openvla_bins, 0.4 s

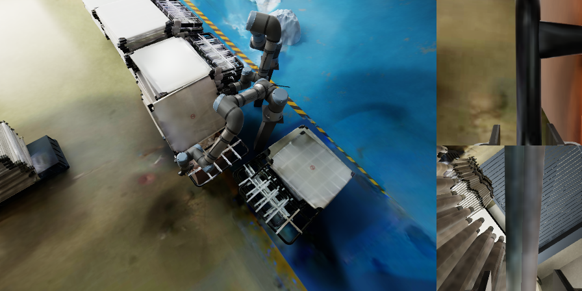R -18 -425 1640, -88 34 -33, 45 37 -81, 59. L -254 223 1647, -3 45 89, 81 -51 28, 45. Camera 1934, 2 -45 -89

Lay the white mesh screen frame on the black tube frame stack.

128 128 128 128 128 128 158 128 128 128 128 128 128 117
